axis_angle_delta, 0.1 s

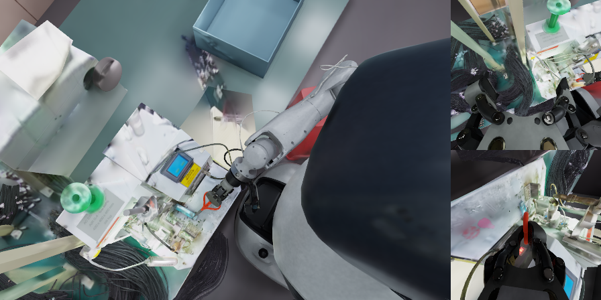R 256 109 95, 21 78 -59, 15 57 81, 8. L 357 450 373, 76 -30 -57, -38 -92 -1, 121. Camera 227 76 975, 9 -15 -98, -86 -51 0

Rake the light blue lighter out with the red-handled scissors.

right position: 0.5 0.7 0.1; rotation: 0.07 -0.72 -0.69 0.7; gripper: 0.0
